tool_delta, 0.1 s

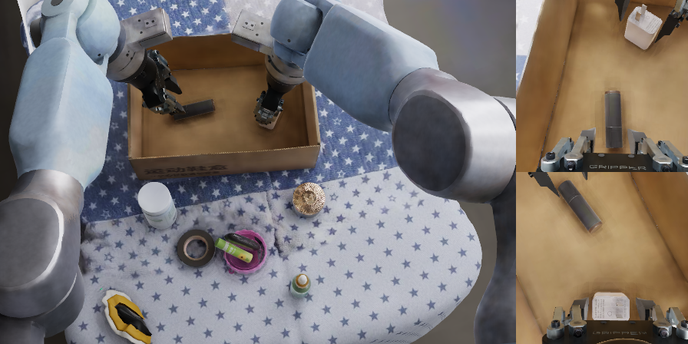R 16 1079 489, -16 99 6, 37 0 93, 55. L -129 1069 494, 33 94 7, 21 0 -98, 36. Camera 1118, 0 94 33, 100 0 0

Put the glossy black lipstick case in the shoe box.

R502499490500500500501 L503503491499500500501
